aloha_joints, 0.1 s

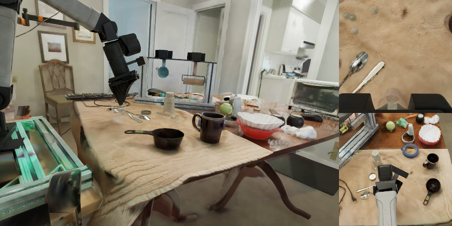R joints 7 100 76 -46 11 33, 361 35 87, 37 -15 -92, -46 -89 -4, 14. Camera 204 -655 232, 45 86 -25, 89 -45 8
[0.124, 1.737, 1.325, -0.804, 0.197, 0.573, 0.20]

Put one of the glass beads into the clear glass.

[0.141, 1.717, 1.291, -0.778, 0.188, 0.557, 0.11]
